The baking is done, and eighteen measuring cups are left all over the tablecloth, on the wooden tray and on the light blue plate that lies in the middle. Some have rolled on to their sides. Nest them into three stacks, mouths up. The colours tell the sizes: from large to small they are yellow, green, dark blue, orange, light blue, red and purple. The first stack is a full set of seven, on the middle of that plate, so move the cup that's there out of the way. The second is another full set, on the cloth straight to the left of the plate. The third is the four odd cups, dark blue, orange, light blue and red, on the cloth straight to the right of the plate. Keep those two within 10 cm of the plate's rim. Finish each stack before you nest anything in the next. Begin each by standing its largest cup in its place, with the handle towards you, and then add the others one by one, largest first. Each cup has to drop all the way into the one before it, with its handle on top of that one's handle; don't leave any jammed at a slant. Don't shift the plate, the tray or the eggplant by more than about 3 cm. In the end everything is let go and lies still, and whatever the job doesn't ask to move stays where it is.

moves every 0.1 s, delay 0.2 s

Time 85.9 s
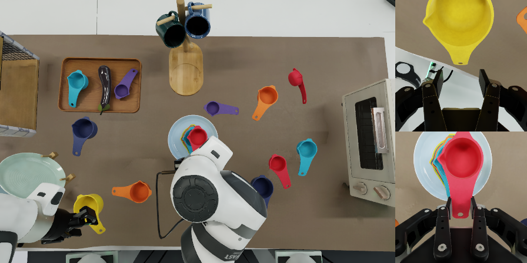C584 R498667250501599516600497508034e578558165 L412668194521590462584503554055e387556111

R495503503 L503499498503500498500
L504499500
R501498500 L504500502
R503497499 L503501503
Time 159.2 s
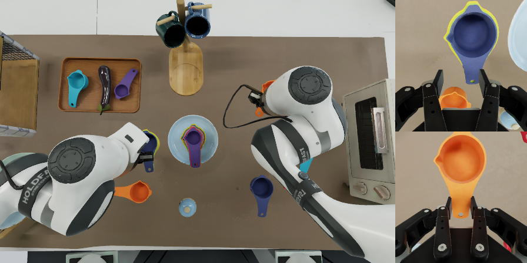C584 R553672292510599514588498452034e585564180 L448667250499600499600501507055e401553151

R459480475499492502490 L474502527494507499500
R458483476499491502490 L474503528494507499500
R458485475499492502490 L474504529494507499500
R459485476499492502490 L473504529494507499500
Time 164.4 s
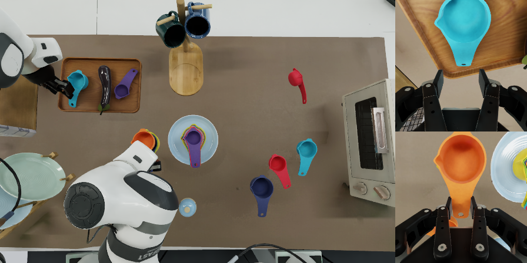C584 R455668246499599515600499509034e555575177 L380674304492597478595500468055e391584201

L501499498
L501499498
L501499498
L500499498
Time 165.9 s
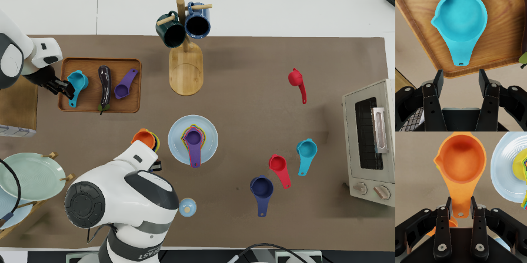C584 R455668246499599515600499509034e556575177 L380674303493597478595500468055e391583201

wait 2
R500501500 L500504502
R500503500 L500507502
R500504500 L500510503
R500505500500499500490 L500511504
R500506500 L500512504
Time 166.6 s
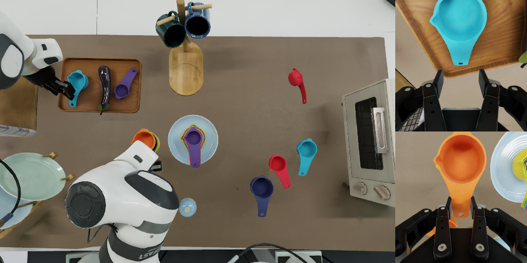C584 R455668246499599515600499509034e556575177 L380675303493597477595499468055e391583201

R499506500 L500513505
R499506500 L499514506
R499504501 L499513506
R499504501 L499513507
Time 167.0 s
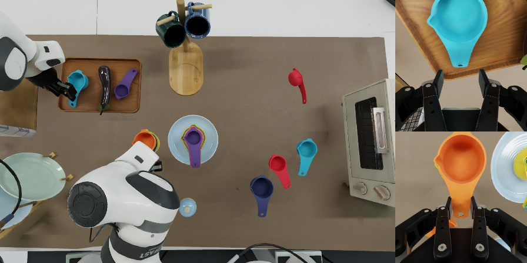C584 R455670245500599514600499510034e555576177 L381677303493597477595499468055e391583201

R499505501 L500514508
R499506501 L500515508
R499506501 L500514508
R500508502 L500514508
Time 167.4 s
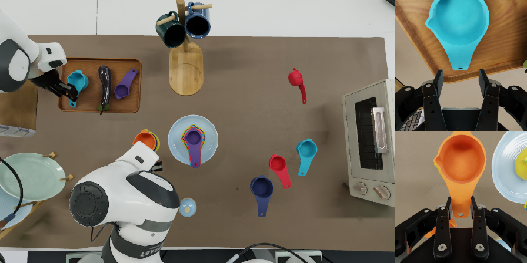C584 R455671245500599514599499510034e555576177 L381679303493597477595499468055e391584201

R500509502 L500514508
R500508502 L500512508
R500508502 L500511507
R500508503 L500511507
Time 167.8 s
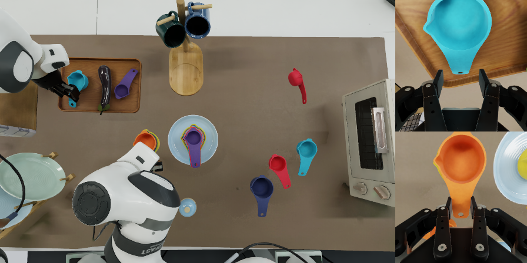C584 R455673245499599514599499511034e555576177 L381682303493597477595499467055e391585202

R500507503 L500509507
R501508503 L500509507
R501509503 L500508507
R501508503 L500508507
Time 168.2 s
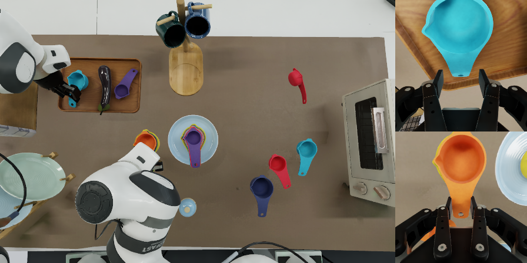C584 R455675245499599514599499511034e555577178 L381683303493597477595499467055e391586203

R500506503 L500507507
R500503503 L500507507
R500501503 L500506506
R500500503 L500504506
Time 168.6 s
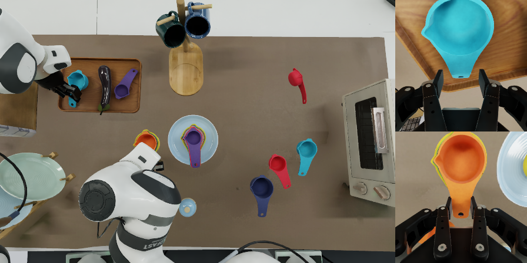C584 R455677245499599514599499511034e554577178 L381684304493597478595499467055e391586203

R500500503 L500501505
R500500502 L500498505
L500497504
L500498502
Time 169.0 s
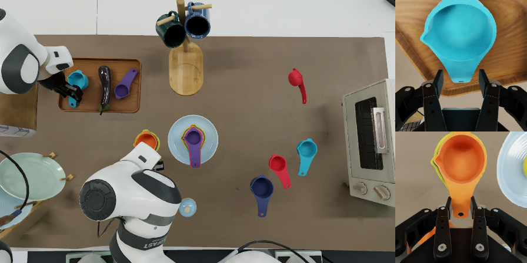C584 R455677245499599514599499511034e554577178 L381685305493597478595500467055e391587204

hold
L500500498
L500500497
L500499497
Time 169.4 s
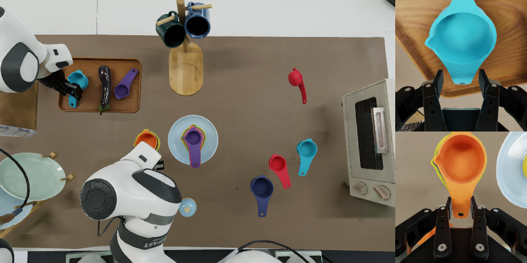C584 R455677246499599514599499510034e554577178 L381685306493597479595500468055e391587204

L500499498
hold
hold
hold
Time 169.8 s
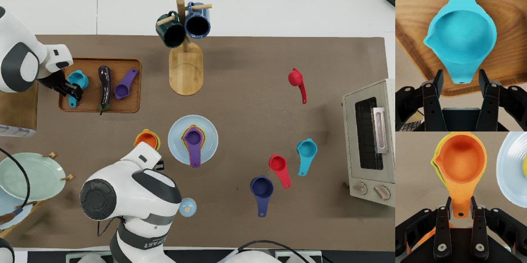C584 R455677246499599515600499510034e554577178 L381685305493597478595500468055e391588204

hold
hold
R500500501499500499540 L500499499500501501460
R500499501499500499540 L500499499500501501460
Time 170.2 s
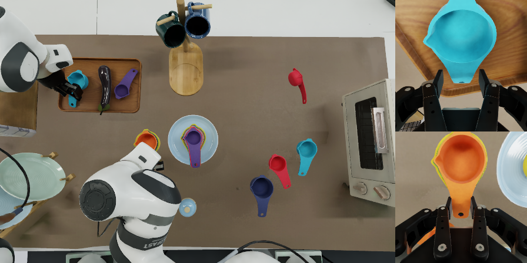C584 R455677245499599515599499510034e554577178 L381685305493597478595500468055e391588204

R501486500499500499540 L500498499500501501460
R501472500499500500533 L499498499500500501465
R514469506499504499521 L498489499500500501465
R527469511498507499510 L497480499500500500465
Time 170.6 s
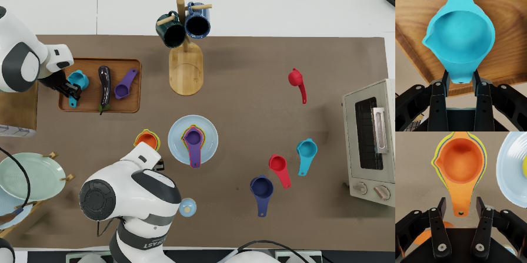C584 R455676246499599515600499510067e555577178 L381685305493597478595500468036e391588204

R539476515497510499500 L500471498500499501490
R545483517496511500500 L502466496499499501490
R549490516495512501500 L508467491499498501490
R550493514495512501500 L513470487499497501490
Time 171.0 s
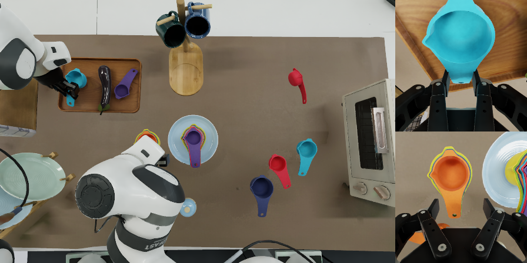C584 R460669252501599517600498504077e557575177 L381681305493597477595500468036e391587204

R550494512495513501500 L519476482498496501490
R548494511495513502500 L522480479498496501490
R548495510495513502500 L524484476498496500490
R547495510495512502500 L525487473498496500490
